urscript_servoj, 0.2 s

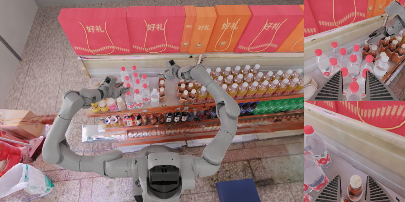R joints 9 -41 -63 -88 95 -64 -19, 713 -39 190, 57 41 -72, 58 -82 -1, 58. L joints 38 85 -6 -122 -116 74 10, 519 216 306, 63 -44 -64, -57 -82 0, 53. Camera -140 42 1267, 50 0 -87, -1 -100 -1
servoj([0.1527, -0.7133, -1.0935, -1.5327, 1.6566, -1.1174, -0.3263]) # right
rq_move(132) # right
servoj([0.6669, 1.4783, -0.1116, -2.1287, -2.0312, 1.2909, 0.1830]) # left
rq_move(143) # left

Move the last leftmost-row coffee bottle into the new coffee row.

servoj([0.2019, -0.7905, -1.0281, -1.6114, 1.7943, -1.1971, -0.4135]) # right
rq_move(106) # right
rq_move(141) # left
